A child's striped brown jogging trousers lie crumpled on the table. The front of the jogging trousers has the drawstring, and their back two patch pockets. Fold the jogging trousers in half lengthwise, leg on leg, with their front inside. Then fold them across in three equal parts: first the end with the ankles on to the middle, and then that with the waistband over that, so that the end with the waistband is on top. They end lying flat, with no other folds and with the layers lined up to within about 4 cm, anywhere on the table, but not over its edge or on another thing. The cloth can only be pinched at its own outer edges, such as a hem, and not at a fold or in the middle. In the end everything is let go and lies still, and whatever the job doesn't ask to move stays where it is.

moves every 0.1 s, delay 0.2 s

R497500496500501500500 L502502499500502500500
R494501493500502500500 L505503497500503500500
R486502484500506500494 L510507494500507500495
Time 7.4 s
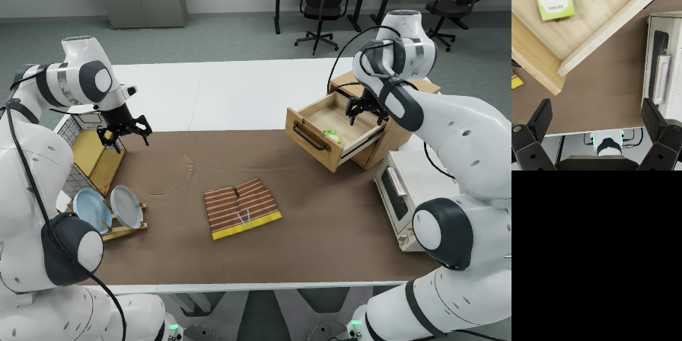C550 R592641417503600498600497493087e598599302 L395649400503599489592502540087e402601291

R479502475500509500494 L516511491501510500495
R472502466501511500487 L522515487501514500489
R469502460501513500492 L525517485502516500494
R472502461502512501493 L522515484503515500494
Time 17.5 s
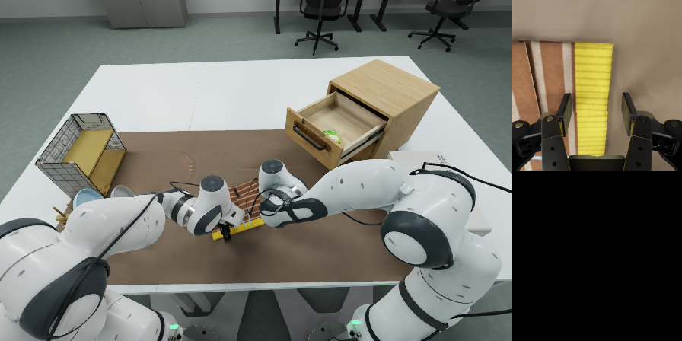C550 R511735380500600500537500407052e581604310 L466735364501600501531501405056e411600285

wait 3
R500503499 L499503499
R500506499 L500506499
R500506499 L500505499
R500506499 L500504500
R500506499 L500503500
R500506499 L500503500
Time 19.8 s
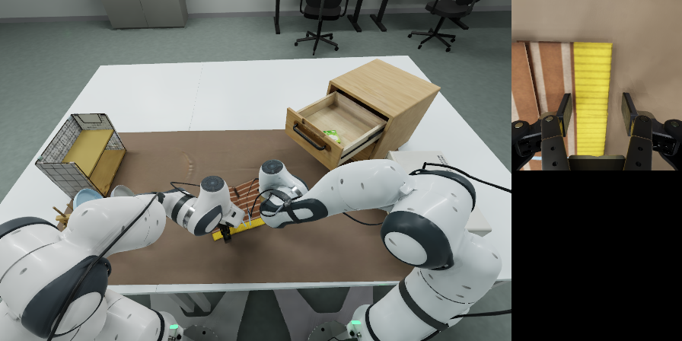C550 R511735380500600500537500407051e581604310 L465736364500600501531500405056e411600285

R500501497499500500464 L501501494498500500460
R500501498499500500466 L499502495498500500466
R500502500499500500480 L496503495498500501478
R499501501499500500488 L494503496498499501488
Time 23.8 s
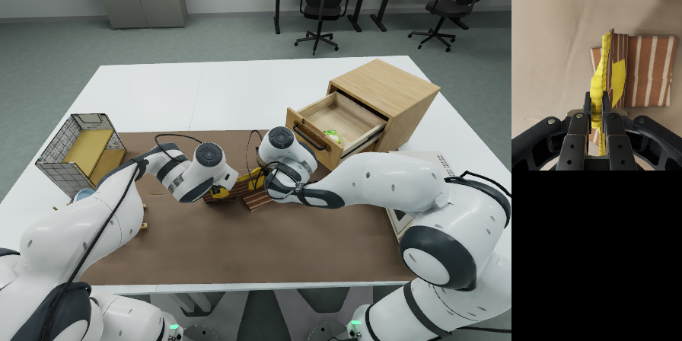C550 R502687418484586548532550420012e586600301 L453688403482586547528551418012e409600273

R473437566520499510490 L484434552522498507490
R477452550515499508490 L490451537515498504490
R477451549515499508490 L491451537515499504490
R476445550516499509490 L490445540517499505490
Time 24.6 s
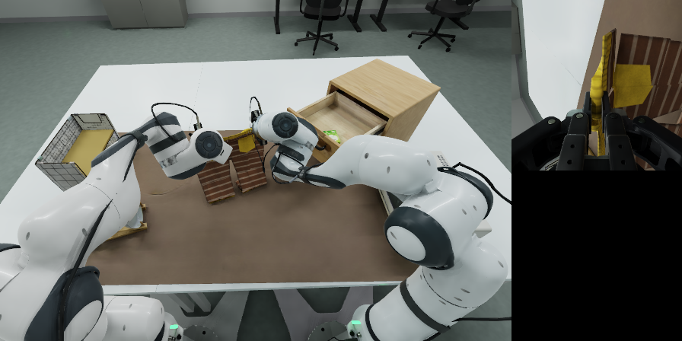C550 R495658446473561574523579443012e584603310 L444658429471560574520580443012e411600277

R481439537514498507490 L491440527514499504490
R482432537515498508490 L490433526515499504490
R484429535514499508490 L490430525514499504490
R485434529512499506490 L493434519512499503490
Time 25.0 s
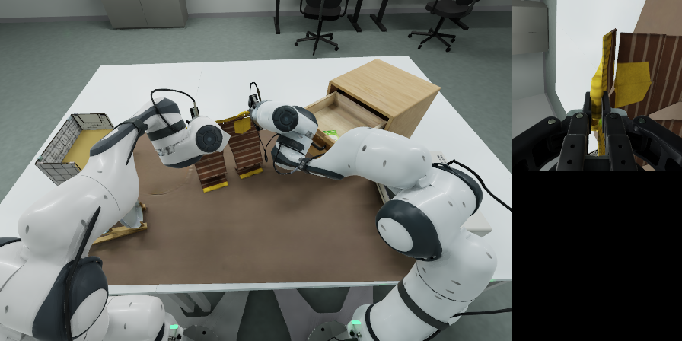C550 R492645454469551581519586453012e582605314 L441645437468549581516587454012e411600280

R487439523510499505490 L494439514509498502490
R489445518508499504490 L495445508507498502490
R491449515506499503490 L495449505505498502490
R492453512505499502490 L495452501503498503490
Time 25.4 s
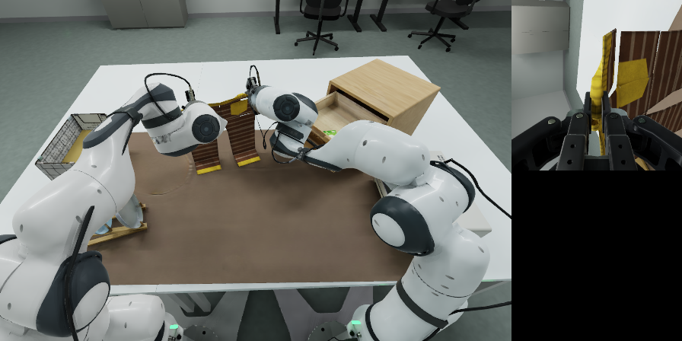C550 R490631460467542585515591461012e582606317 L440631442468541585516591462012e411600281

R493456510503499501490 L495455499502498502490
R493459508 L495458498
R494460507 L495461497
R495463507 L495464496
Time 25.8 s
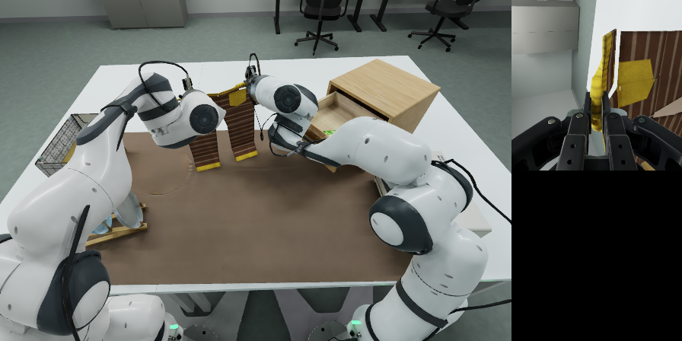C550 R490621461467539586513592463012e581607317 L440621444467538587515592465012e411600281

R496466507 L496467496
R496472507 L496472496
R496476507 L496476496
R496480507 L497481495
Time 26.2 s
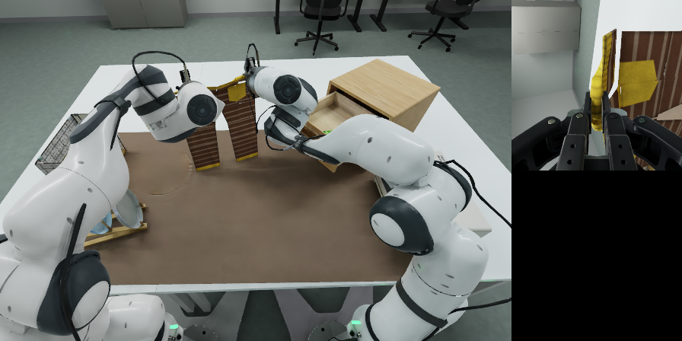C550 R490615461467539586513592464012e581607317 L440615444467538587514593465012e411600281

R496482506 L497483495
R496483506 L497485494
R496483505 L497485494
R497483505 L497485494
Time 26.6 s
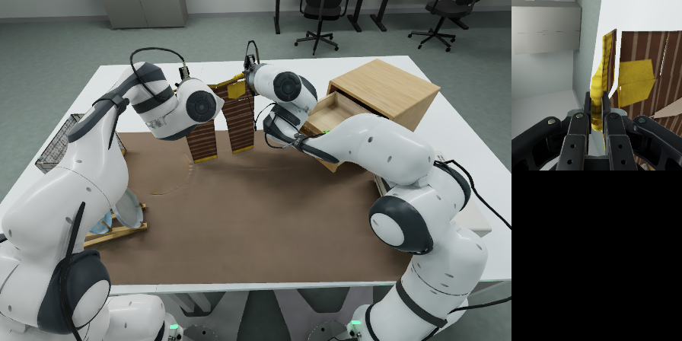C550 R489614461467539586513592464012e581607318 L440614444467538587514593465012e411600282

R497484505 L497485494
R497485505 L498486494
R498489504 L499491495
R498494503 L499495496
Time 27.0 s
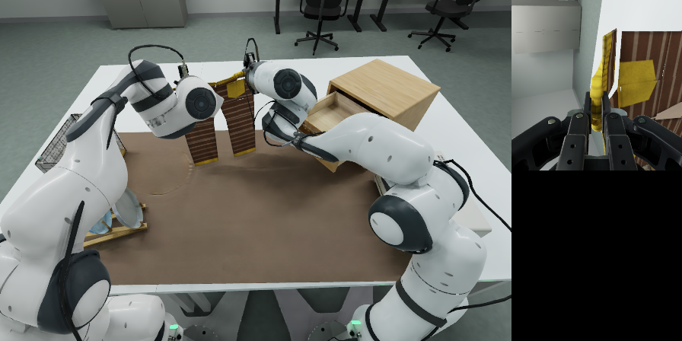C550 R489612462466539586513592464012e581607318 L439612444466538586515592465012e411600282

R499498501 L498499497
L498500498
L498501498
L499501498
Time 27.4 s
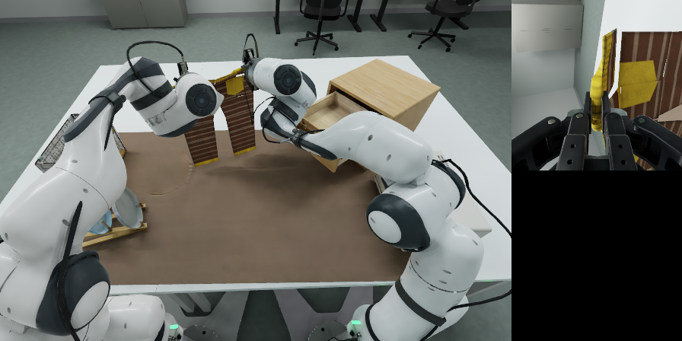C550 R488610463466538586514592464012e580608319 L439610443466538586514592465012e411600281

L499501498
L499502498
L499502498
L500502498
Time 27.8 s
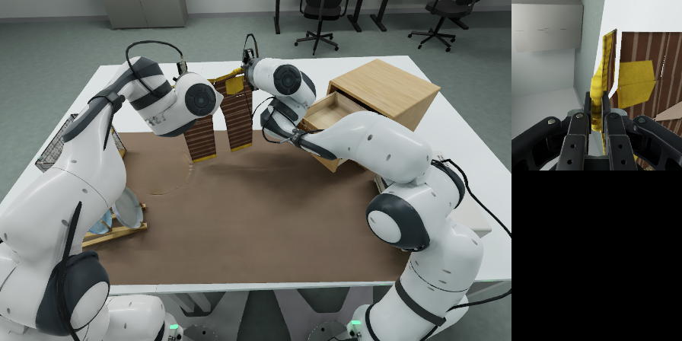C550 R488610463466538586514592464012e580608319 L439610443466538586514593465012e411600281

L500502499
hold
hold
hold
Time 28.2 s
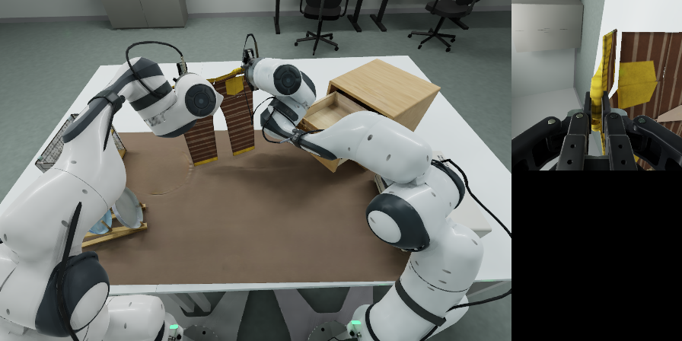C550 R488610463466538586514592464012e580608319 L439610443466538586514592465012e411600281

hold
hold
R495499513 L495499514
R490499527 L489499528
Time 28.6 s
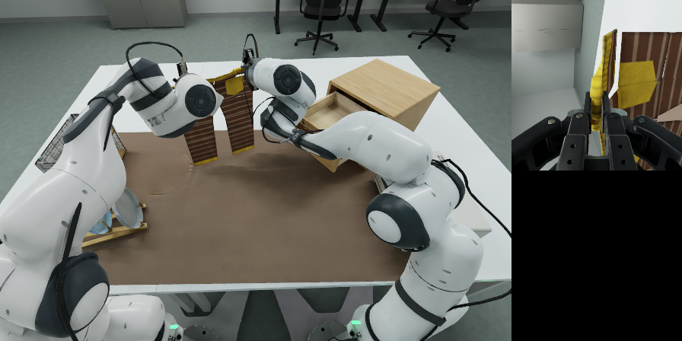C550 R488610463466538586514592464012e580608320 L439611443465538586514592465012e411600281

R489499528 L490499530
R485502538 L488500540
R483505545 L486501548
R490514528 L493509531
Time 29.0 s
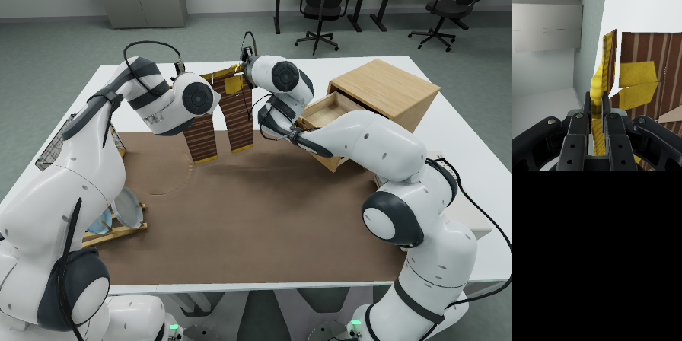C550 R487610467466539586514592464012e578611324 L436612446465539585516592464012e410600284

R497522508 L500517512
R503521496 L505517499
R510515479501500500490 L511513482501501500490
R516513465499501500490 L515511469500500500490
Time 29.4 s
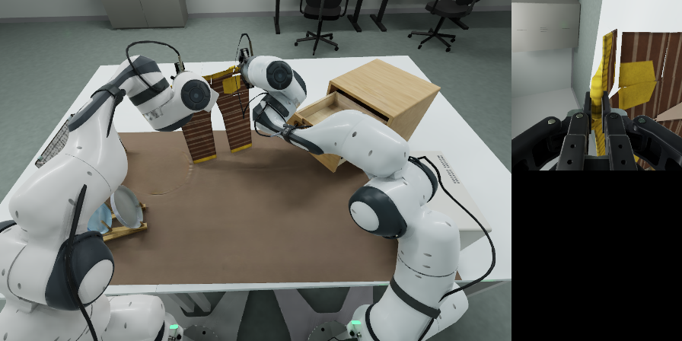C550 R484616472465539585515592463012e576615328 L435617452466540585515592463012e410600288

R521512454497501499490 L517509458499500499490
R520509458497502499490 L513507463
R521514456493502498490 L511511461495499497490
R523520455489502497490 L511516460490498495490
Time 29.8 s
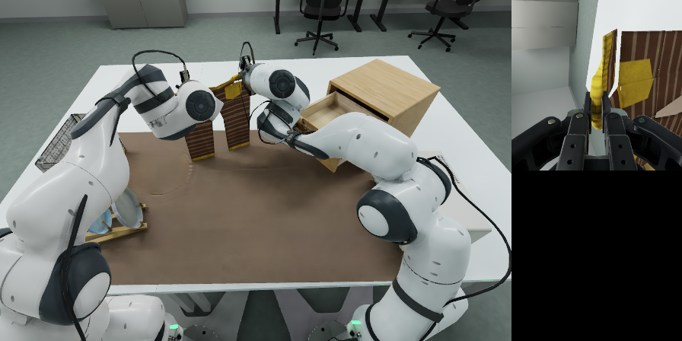C550 R487619464466541584517591462012e579610322 L440620443467542585514591461012e411600282

R521521461488502497490 L510516466489499496490
R518528466489501496490 L509521472491499498490
R516534470491500496490 L507528478492500498490
R517533466488500494490 L509528472489500497490
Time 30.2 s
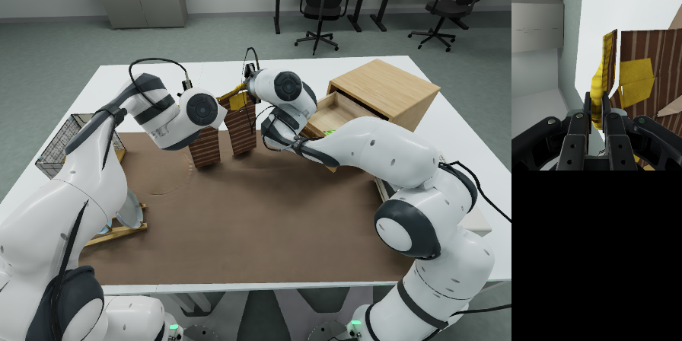C550 R491623455468550580518587453012e583605313 L443624433469551580520586453012e411600275

R520528459485500493490 L512524465485500496490
R520518459486500494490 L513514465486500496490
R522512454485500493490 L514509461486500496490
R523512452484500493490 L515509459485501495490
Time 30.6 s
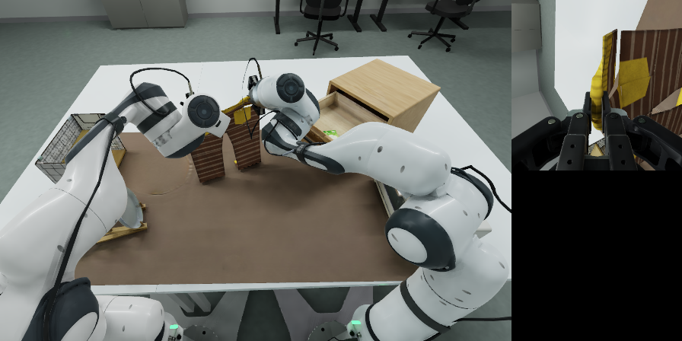C550 R494631446470562573522579442012e585602307 L447633424471563573524578442012e410601271

R522512457486500493490 L514508463486501496490
R521517459487500494490 L514513465487501496490
R521523460486500494490 L514518466486501496490
R520527462486500494490 L514521467486501496490
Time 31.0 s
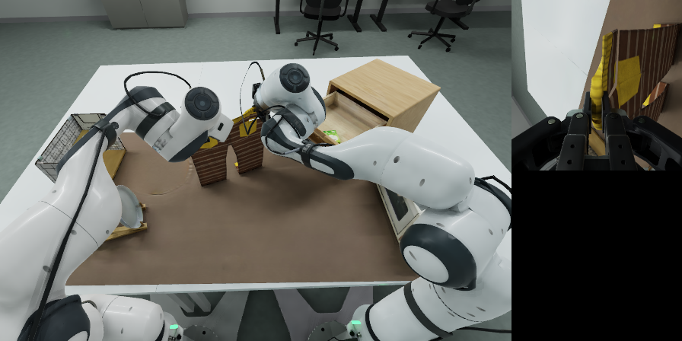C550 R499634433475574562527567431012e587599299 L451636412475574563528567432012e409601267

R520529463486500494490 L514526467486501496490
R519530463487500494490 L514528467487501496490
R519532463487500494490 L514530466487501495490
R515524472490501496490 L510522475490500497490
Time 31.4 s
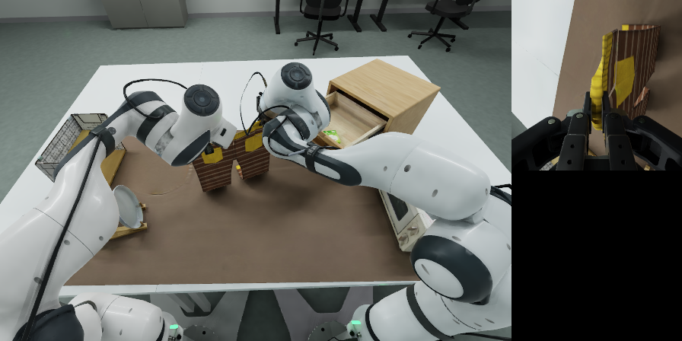C550 R504643422479584551531555422012e589598294 L455644402480584551532555422012e407601265

R515524471490501496490 L509522474490500497490
R516526469489500496490 L511524472489501497490
R517529465487500495490 L513528468488501496490
R514522472491500496490 L510521475491501497490
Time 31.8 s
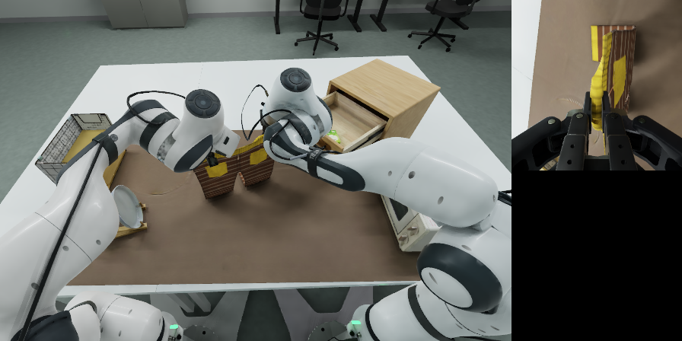C550 R507651414484590540533543416012e590598291 L459652393484590540534543417012e406601264

R514522471490500496490 L510522474490501497490
R515525468488500495490 L510523472488501496490
R517529465486501494490 L512527468486501495490
R514522473489501496490 L510521475489501496490
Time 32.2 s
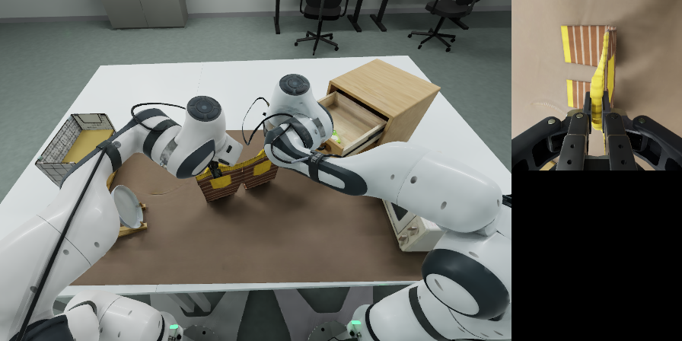C550 R511659405488595529536531412012e591597289 L462659384488595529536532412012e405602263

R514523472489500496490 L510522474489501496490
R515524470488500495490 L511524471488501496490
R517528465486500494490 L513527467486501495490
R514522473489501496490 L510521475489501496490
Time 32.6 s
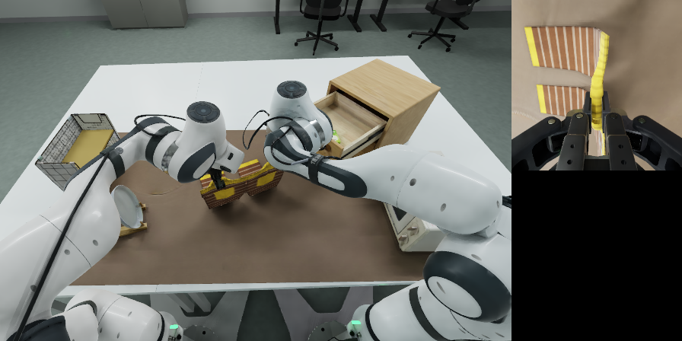C550 R515667396494598516537518409012e591597289 L466667376494598517537518409012e404602263

R512526476491501497490 L509525479491501497490
R512531478492501497490 L509531480492501498490
R512536478492500497490 L509536480492501498490
R512539477492500497490 L511540480492501497490
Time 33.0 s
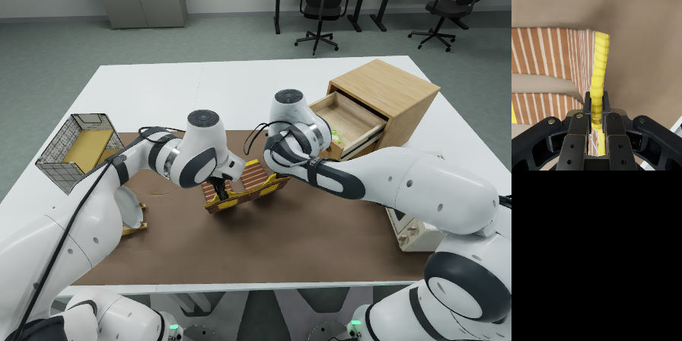C550 R518675388498600505537506407012e591597288 L468675367498600505537505407012e404602264

R512540477492501497490 L512541482493500497490
R512540479493501497490 L511541484493500497490
R511541480495501498490 L512542484496501497490
R511542481497501499490 L512542483497501498490
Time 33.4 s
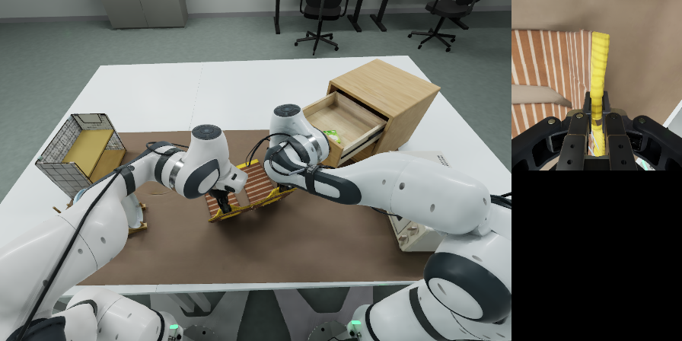C550 R521687380502600496537495407012e591597288 L471687360501600496538496407012e403601264

R510541483 L512541482
R510542482500500500490 L512541481
R511541480 L513542481500500500490
R511539480501500500490 L513541481
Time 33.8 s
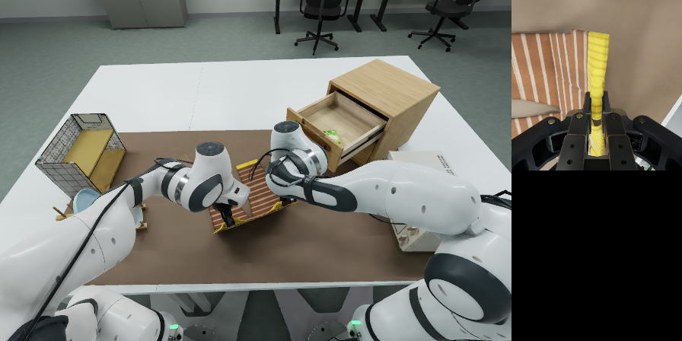C550 R523699374504600491537490408012e591597288 L473699354503600492537491407012e403601265

R513536476 L515539478
R515533473 L516537475
R516532471 L517536472
R513522478503501501490 L515526479
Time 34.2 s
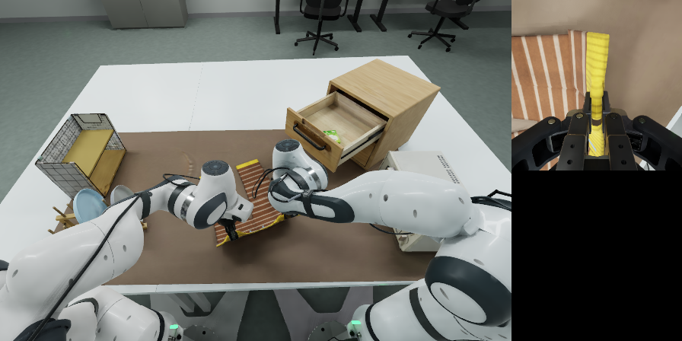C550 R526712366505599489538488408012e591597287 L476711346503600491536490407012e404601265

R512524480503501502490 L514528481
R511525483503501502490 L513529484
R511527484503501501490 L513531484
R509525486503501501490 L512529486
